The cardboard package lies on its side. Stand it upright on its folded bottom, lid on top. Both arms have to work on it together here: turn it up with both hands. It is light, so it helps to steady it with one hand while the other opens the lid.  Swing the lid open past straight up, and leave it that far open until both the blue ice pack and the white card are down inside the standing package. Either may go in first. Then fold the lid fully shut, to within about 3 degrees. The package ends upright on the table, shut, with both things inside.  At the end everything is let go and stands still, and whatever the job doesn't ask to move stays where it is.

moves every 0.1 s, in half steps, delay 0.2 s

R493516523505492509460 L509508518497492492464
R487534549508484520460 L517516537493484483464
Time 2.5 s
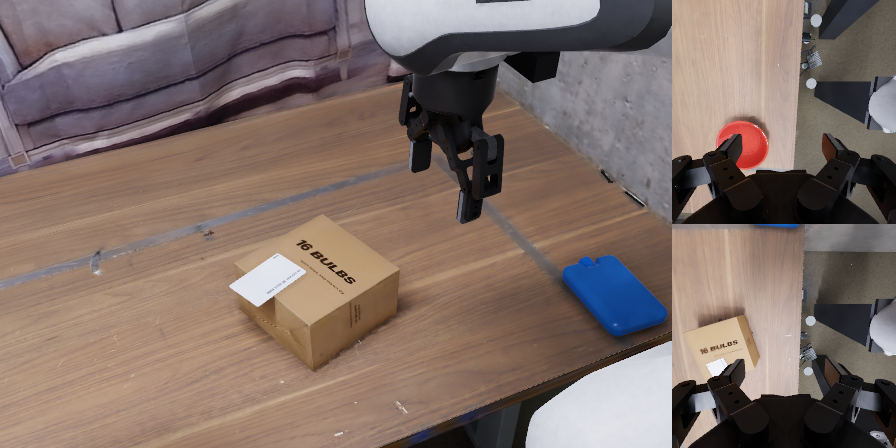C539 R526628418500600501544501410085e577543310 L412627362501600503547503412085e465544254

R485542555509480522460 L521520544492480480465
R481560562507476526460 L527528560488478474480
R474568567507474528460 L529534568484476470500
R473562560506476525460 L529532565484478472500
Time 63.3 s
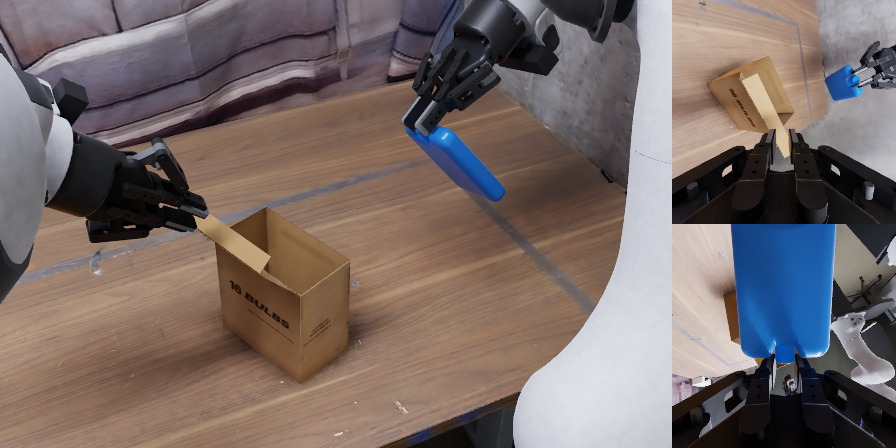C539 R522632460440558445547470417020e558550386 L461636421567564538565425512016e449537298

R446480474497492514490 L490496488509484482500
R442478472499492515490 L490500488507484481500
R438476472498490517490 L493500492508482479500
R427472467498490521490 L493502492510480476500
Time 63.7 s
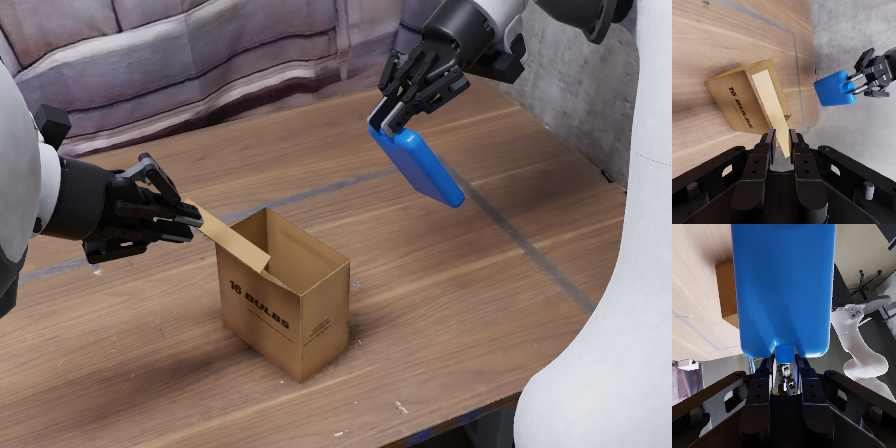C539 R511629455437551441555476420020e557549386 L460638419569557544557419515016e449537298

R446478474499492515490 L492502494507484481500
R442480472498492517490 L493508497507484481500
R439478470498490519490 L495512502508482479500
R427474467498490521490 L496520505508478475500
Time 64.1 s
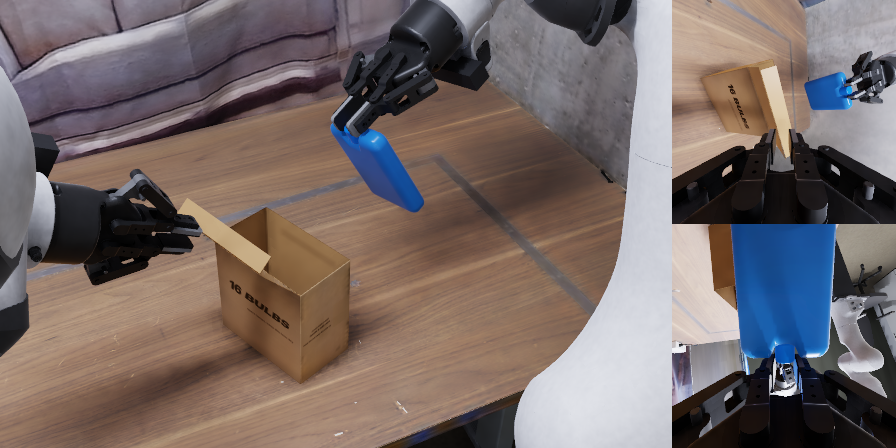C539 R501627451436544437562482424020e555549385 L460640417571550550548414518016e449537298

R445480476497492514490 L496518505508484479500
R444486468499492515490 L497530507506484478500
R441490460498492517490 L496536513506482478500
R439492457498494519490 L496540518507480477500
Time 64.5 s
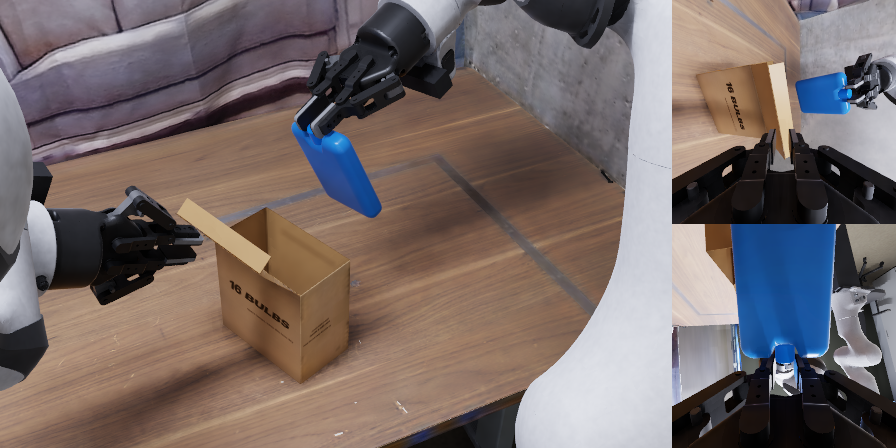C539 R490624447435537434567488427020e553549385 L461642416571542557539410518016e448537299

R451494463497496514490 L494538517505484480500
R459496465499498511490 L494536517504486482500
R468498469502500510490 L491530518504486482500
R471500473503502508490 L490524520505486485500
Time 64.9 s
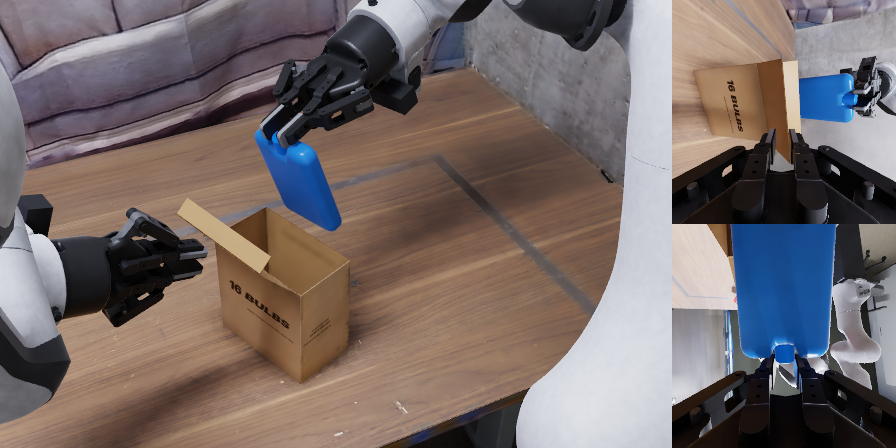C539 R482624440435530430571493430020e551549384 L462647416570536562530407519016e446537303

R475500474502502505490 L491522518504486487500
R477500478502502505490 L490520515505488489500
R481500484 L490518515505490489500
R484500488501502503490 L491516514504490491500
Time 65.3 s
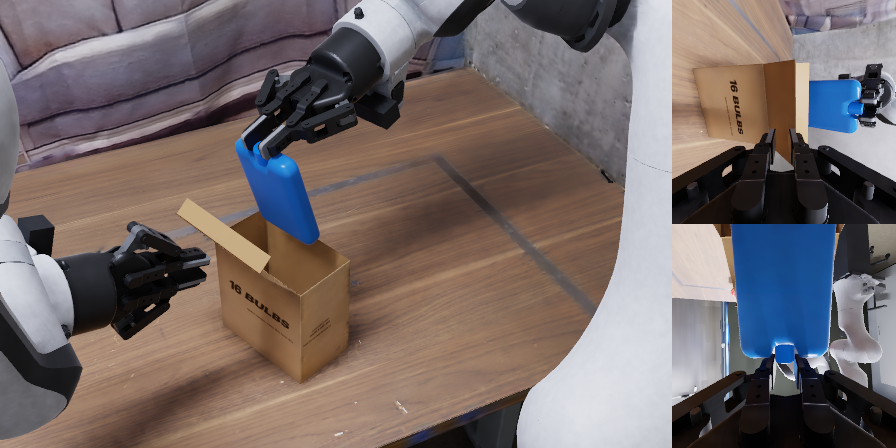C539 R478624436434527430572497431020e551548383 L462650417569532565525405519016e444538306

R485500490 L490516515504490491500
R485500490501502503490 L490516515504490491500
R485500490 L490516515504490491500
R487498494 L489514513503492493500
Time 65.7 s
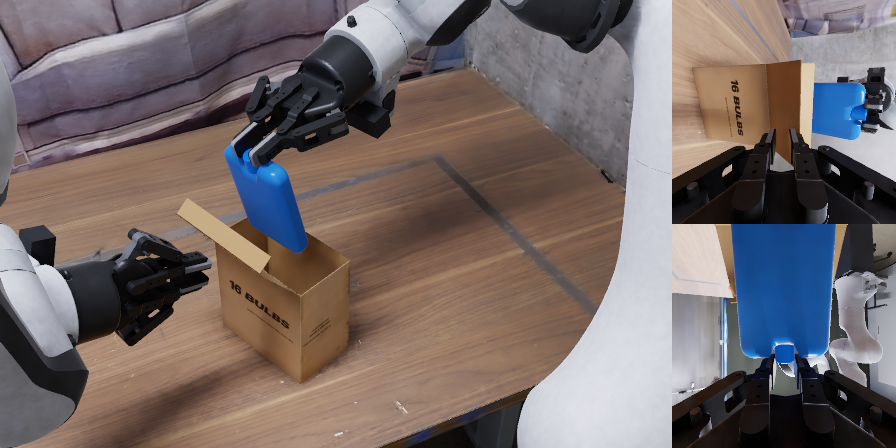C539 R476624434434526429573499431020e550548382 L462651417569529566522404519016e444539308

R492498498 L488512512503492495500
R495496502 L487508514503492495500
R498496504 L487506514503492495500
R498496504 L489506514503494495500
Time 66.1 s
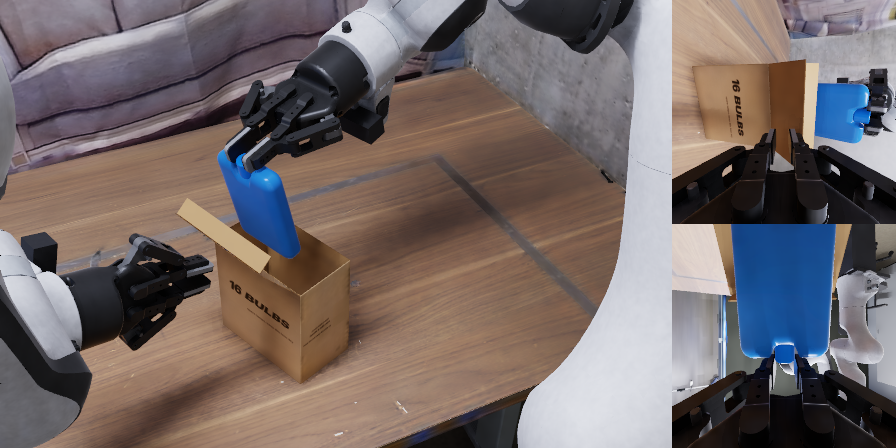C539 R475625432434525429573500432020e550548382 L462652417569528567520404519016e443539309

R498496504 L489506513503494495500
L490508511502494496500
L493508510
L497504507
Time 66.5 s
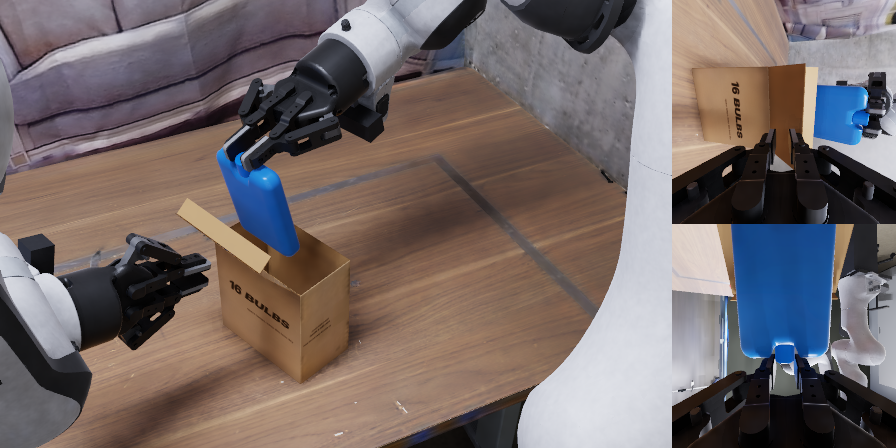C539 R474624432433526430572500431020e550547381 L462652418568526569519404519016e443539310

L499500506
L501496507
L500496504
L501496503
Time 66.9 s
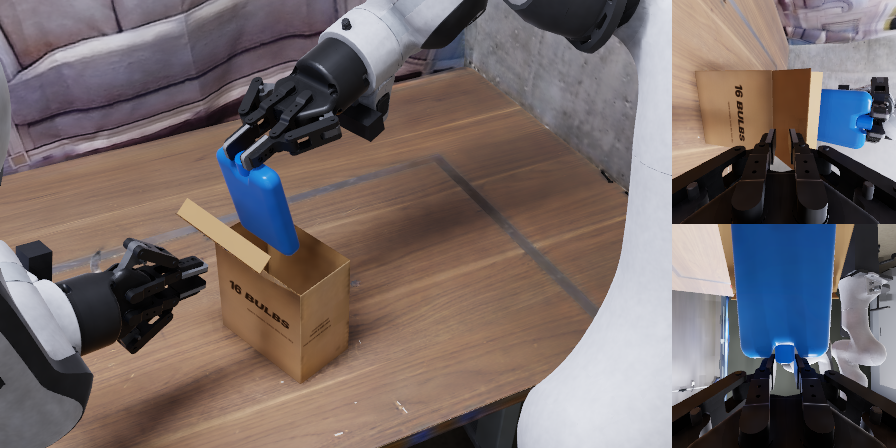C539 R474624432433526430572500431020e550547381 L461654418567526570517403519016e442540311

hold
hold
hold
hold
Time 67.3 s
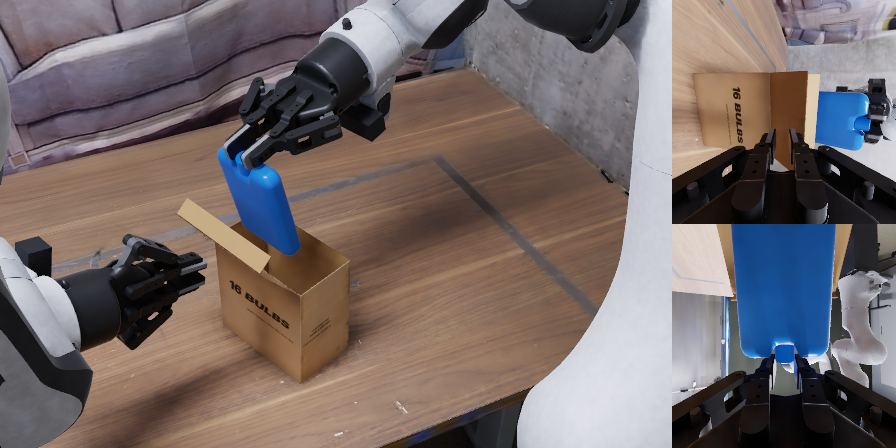C539 R474624432433526430572499430020e551547381 L461653419567525570518403518016e442540311

hold
R505520507
R512540512
R515570516
R518596518
R516588512
R515596510503494504490
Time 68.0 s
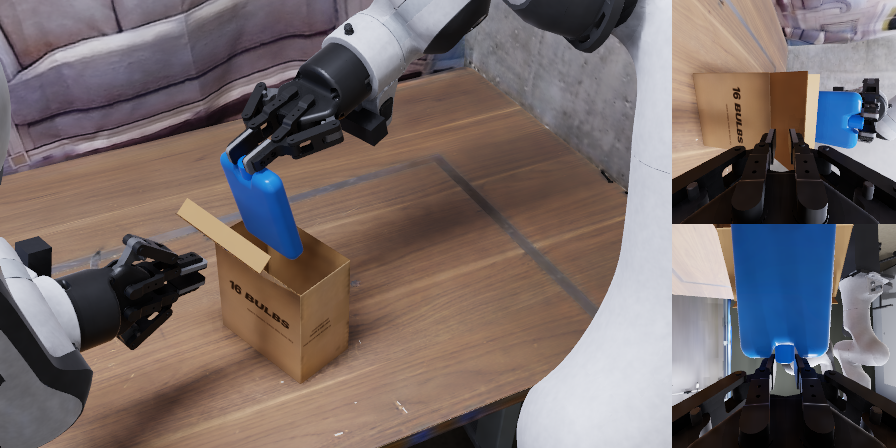C539 R475629434432526432570498429020e550548383 L461653419567525570518403518016e442540311

R515600510503492504490
R514582507505492503490
R515588510505492503490
R517586511506490501490
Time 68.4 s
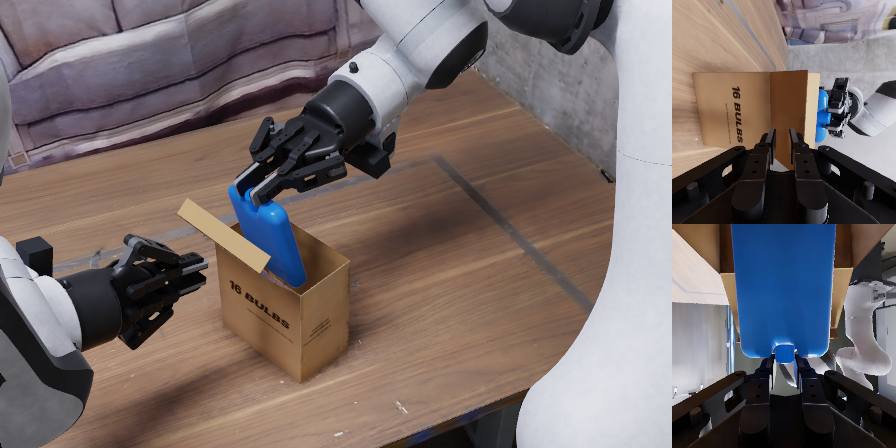C539 R476639435431524432570498428020e549552388 L461653419567525570517403518016e442540311

R519582511506490501490
R516576512506490501490
R516568512506490501490
R514560511506490501490
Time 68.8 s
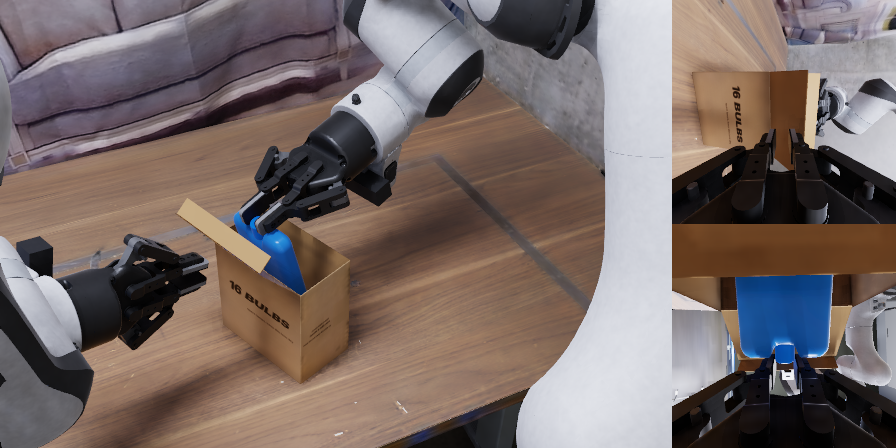C539 R477649435431524432569498428020e548556393 L461653419567525570517403519016e442540311

R515552510505490503490
R514542509505490503490
R514538507506490501490
R514536507506490501490
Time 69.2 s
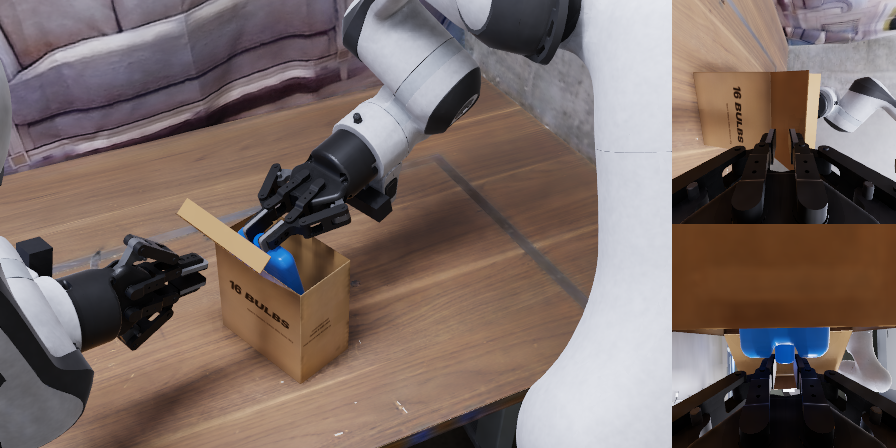C539 R477656436431524432569498428020e547559396 L461653419567526570517403519016e442540311

R514536507506490501490
R514538507506490501490
R514538507506490501490
R513534504505490503490
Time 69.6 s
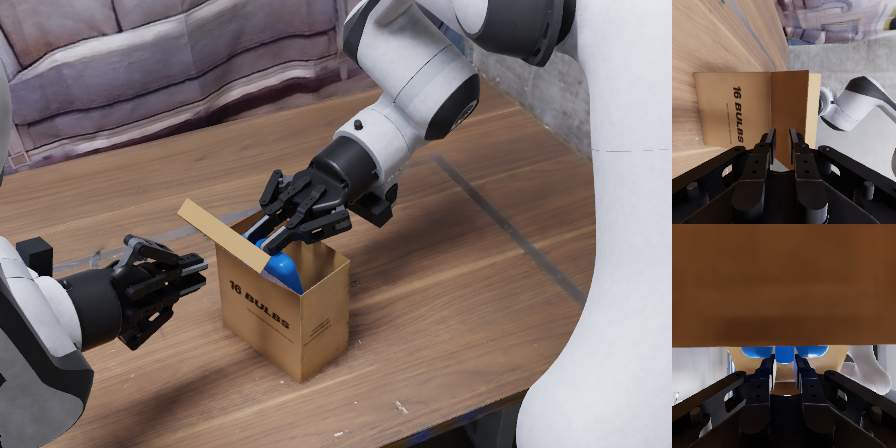C539 R477658437431525432569498428020e547560398 L461653419567526570518403519016e442540311

R513528504505490503490
R512524503505490503490
R512520503506490501490
R512520503506490501490
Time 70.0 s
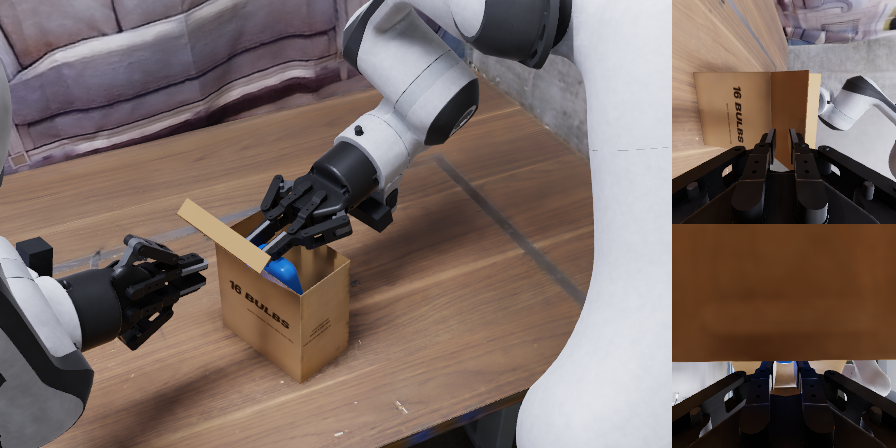C539 R477660437431524432569498428020e547562399 L461653419567526570518403519016e442540311

R510516503504492502490
R505512503
R504508500
hold
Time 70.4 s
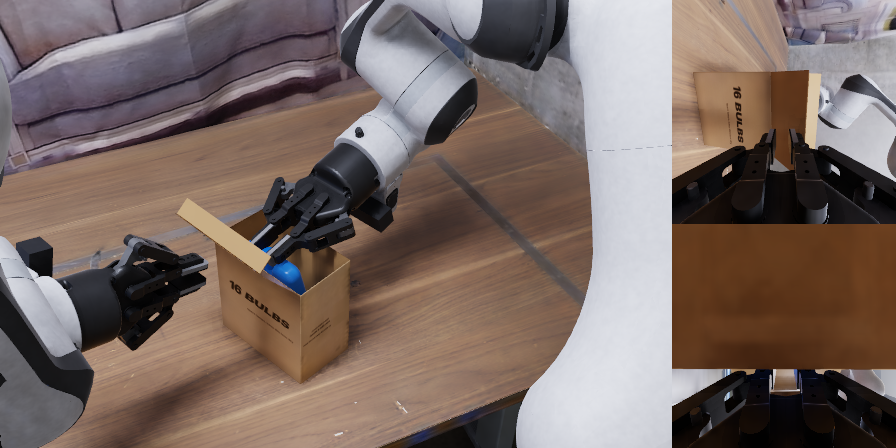C539 R479663437433526431572500430020e547563400 L461653419567526570518403519016e442540311

R504496497
R503492499
R503492499
R501494498
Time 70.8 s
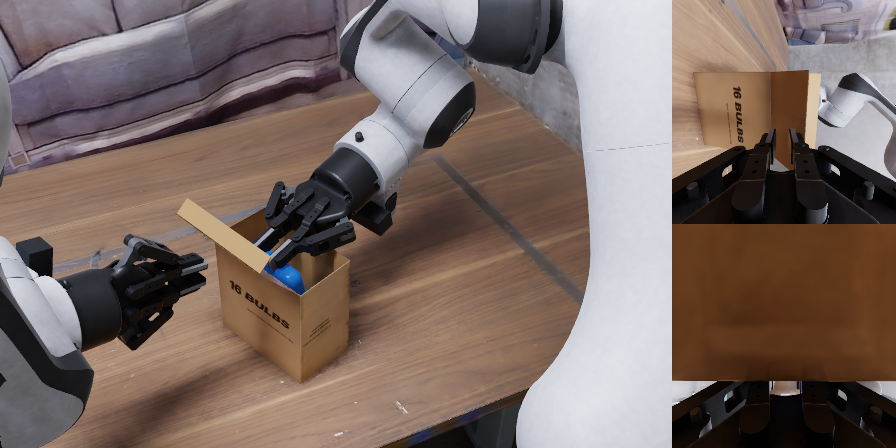C539 R479664437433525430573500431020e546564401 L461653419567526570518403519016e442540311

R501496498
R499498497
R499498497
R499498497
R499498497
R499498497501500498514 L501502498500502500484
R499498497501500498514 L501502498500502500484
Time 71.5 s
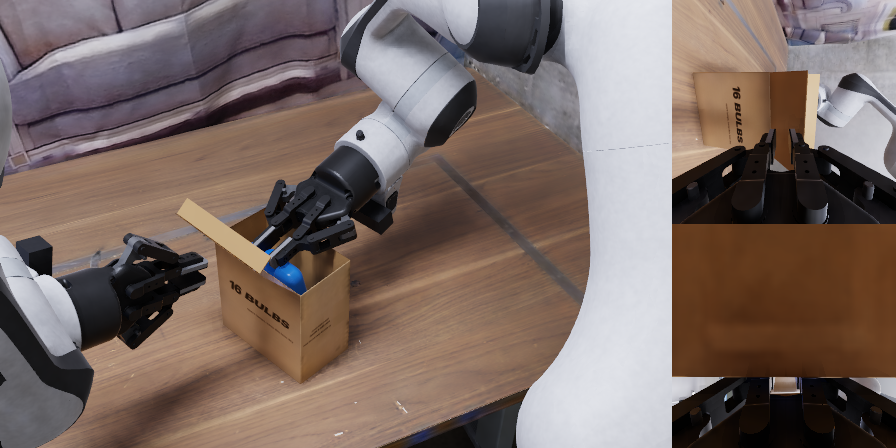C539 R479663438433525430573500431020e546564401 L461653419567526570518403519016e442540311

R499498497501502498514 L501502498500502500485
R499498497501502498509
hold
R500504496
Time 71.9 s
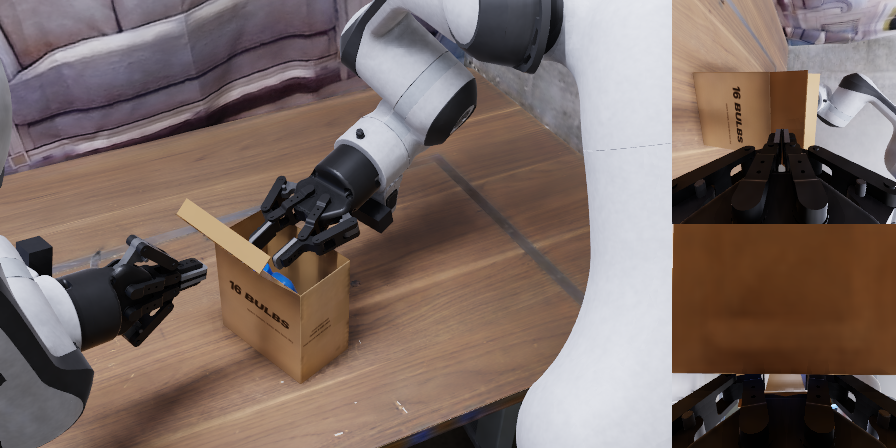C539 R479662438433525430573501431034e546564401 L461653419567526570518403519001e442540311

R500506496
R499508497
R500506500
R499504502
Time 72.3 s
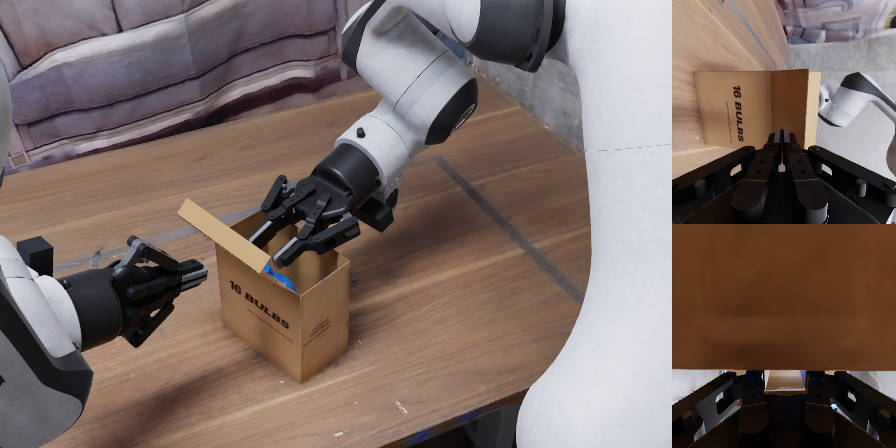C539 R479662437433525430573500431034e547563400 L461653418567526569518403519001e442540311

R498502504
hold
hold
R511478514
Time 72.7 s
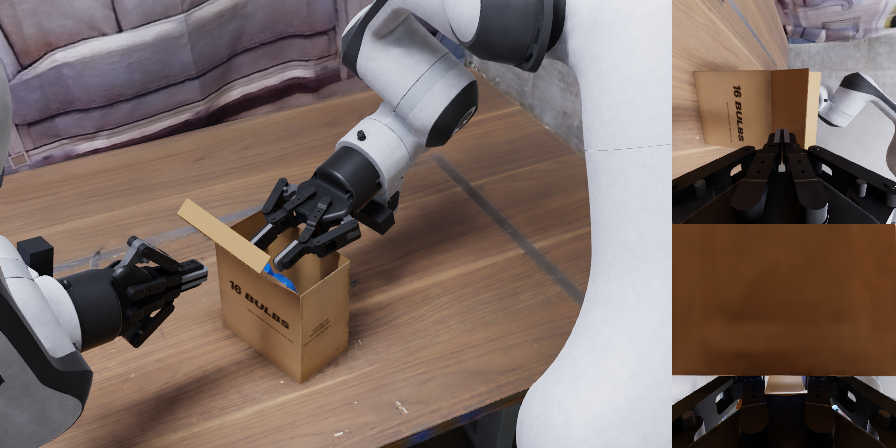C539 R479663437433526430572500431034e547563400 L461653418567526569518403519001e442540311

R523458527
R544458548
R560464565
R562478565
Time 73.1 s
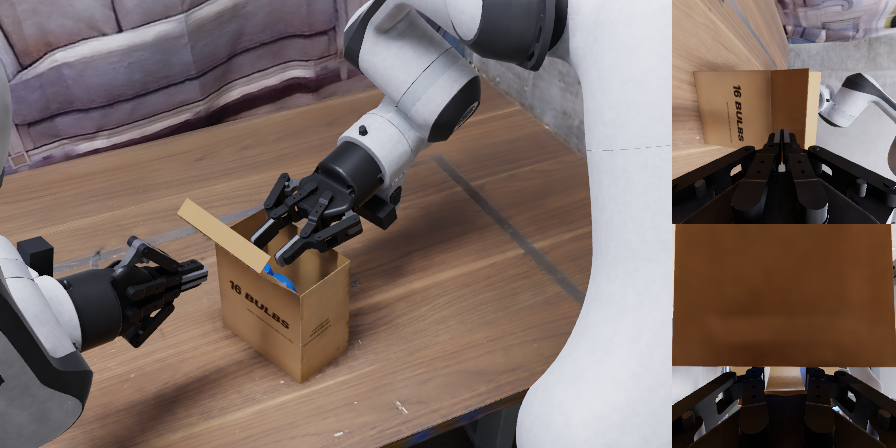C539 R480661439433527431572500430034e547562400 L461653418567526569518403519001e442540311

R568494571496496503500
R569506573495494502500
R559514566494492504500
R542544551494492504500 L517494519496498505499
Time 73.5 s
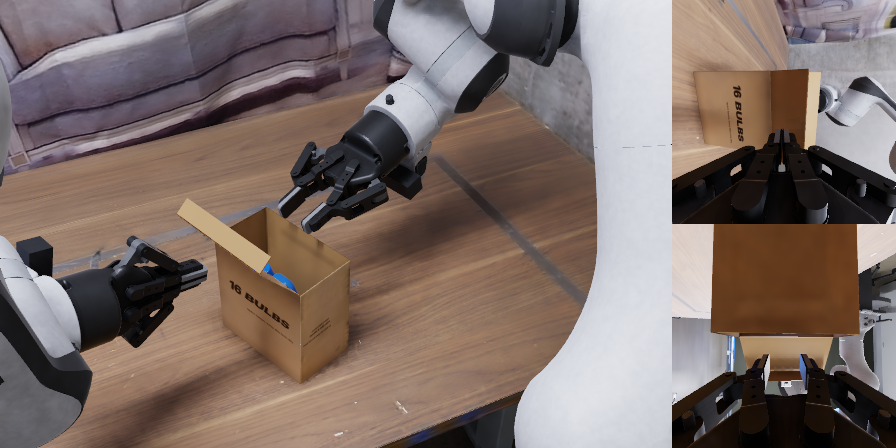C539 R490655448432528433570501429034e551563401 L461653418567526569518403519001e442540311

R525570535494492504500 L534488536490498511499
R508586515494492504500 L542478547479498521499
R499588502496492505500 L545466549473498529499
R490570493497492505500 L549454550467498535499
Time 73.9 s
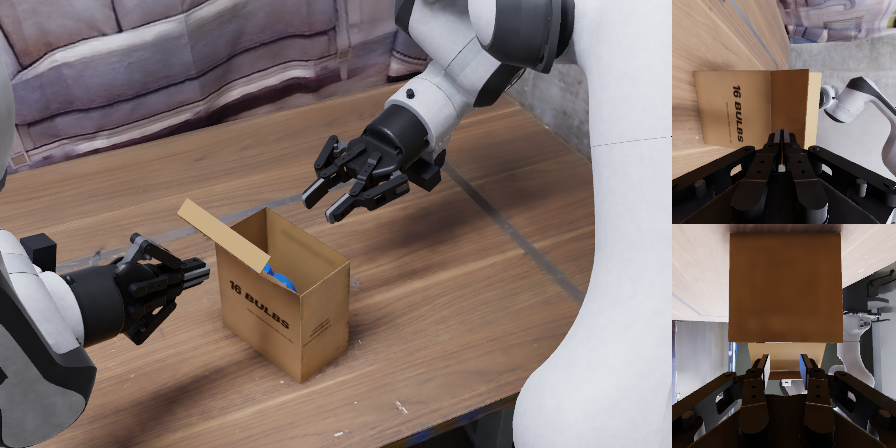C539 R495661453432528432570499429034e552568406 L463653421567531568520405523001e444539310

R482548487502492505500 L546450547466498537499
R484526492502494505500 L549456550468496538499
R487514498505494504500 L554466557469496536499
R495510502505496504500 L559488562472496535499
